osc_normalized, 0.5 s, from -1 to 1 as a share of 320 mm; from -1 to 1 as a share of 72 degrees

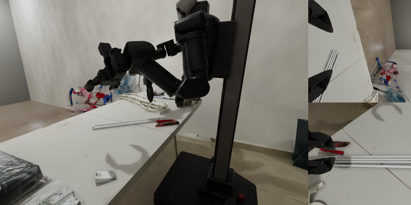R 280 116 139, -29 29 -91, 65 -63 -41, 18. L 380 455 255, 77 -29 -57, -37 -93 -3, 92. Camera -223 1008 421, 45 -85 -28, -88 -47 0

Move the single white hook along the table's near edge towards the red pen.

[-0.002, -0.002, -0.006, -0.002, 0.001, 0.000, 0.61, -0.007, 0.110, -0.042, -0.018, 0.008, 0.118, -1.00]
